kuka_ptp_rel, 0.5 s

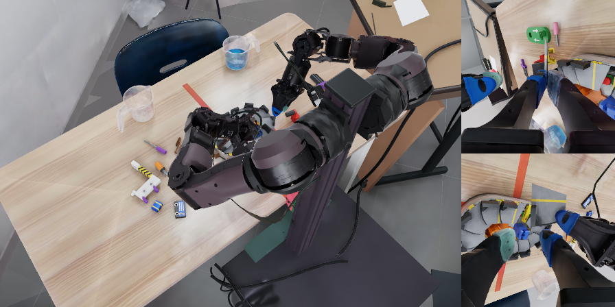R joints 47 47 -57 100 -87 22 82, 239 -63 183, -13 48 -87, -28 82 50, 24. L joints -50 -36 69 80 70 -1 -63, 231 5 149, -23 -76 -61, 19 58 -79, 1. Camera -261 462 1105, 43 -31 -85, -59 -81 0

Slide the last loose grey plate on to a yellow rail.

R: PTP_REL {A1 -2.26, A2 -1.35, A3 -0.38, A4 -1.15, A5 -0.06, A6 -0.92, A7 -3.02}
R: GRIP(22.8)
L: PTP_REL {A1 0.03, A2 -0.10, A3 -0.06, A4 0.14, A5 0.03, A6 0.08, A7 0.13}
L: GRIP(0.0)
